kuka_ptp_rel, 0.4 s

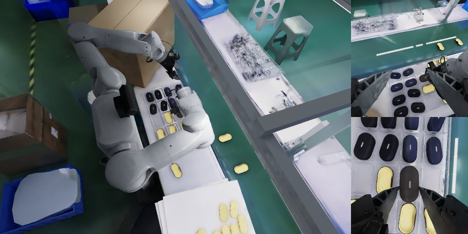R joints 5 -100 -35 -76 88 40 15, 328 193 52, -2 26 -97, 100 7 0, 45. L joints 33 19 -38 -133 -118 51 19, 355 305 279, 55 -15 -82, -25 -97 1, 83. Camera 96 -401 1087, 16 48 -86, 95 -32 0

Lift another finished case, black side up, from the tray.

R: PTP_REL {A1 -2.08, A2 4.43, A3 2.58, A4 -0.77, A5 0.24, A6 -5.33, A7 3.93}
R: GRIP(33.4)
